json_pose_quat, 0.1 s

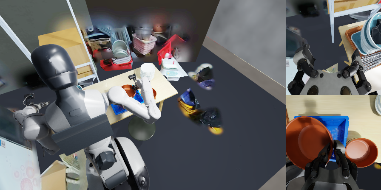R 245 -479 203, 56 15 -82, 8 -99 -13, 9. L 453 342 238, 79 -22 -58, -26 -96 1, 121. Camera -562 -146 1254, 53 -28 -80, -47 -88 0
{"right": {"position": [0.245, -0.479, 0.203], "rotation": [0.075, -0.953, -0.016, -0.294], "gripper": 0.009}, "left": {"position": [0.453, 0.342, 0.238], "rotation": [0.065, 0.881, -0.116, 0.454], "gripper": 0.121}}

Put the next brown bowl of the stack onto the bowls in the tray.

{"right": {"position": [0.250, -0.463, 0.198], "rotation": [0.077, -0.952, -0.021, -0.296], "gripper": 0.000}}
